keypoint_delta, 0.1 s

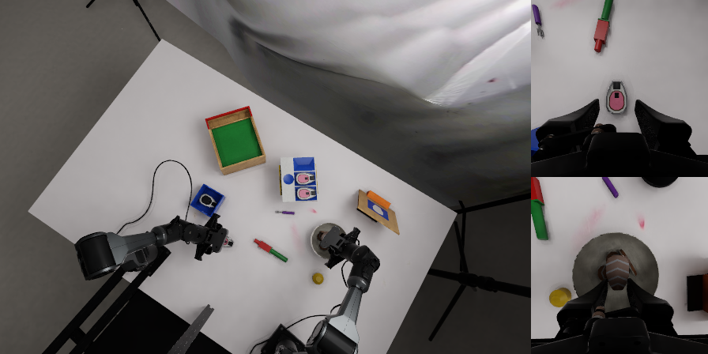R 248 1123 -24, -20 97 17, 66 1 75, 32. L -164 1135 -12, 41 90 -17, -37 -1 -93, 58. Camera 1187, 0 98 19, 100 0 0

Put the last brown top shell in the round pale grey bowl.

R500499502504501508498499501 L500500500498500496502500504
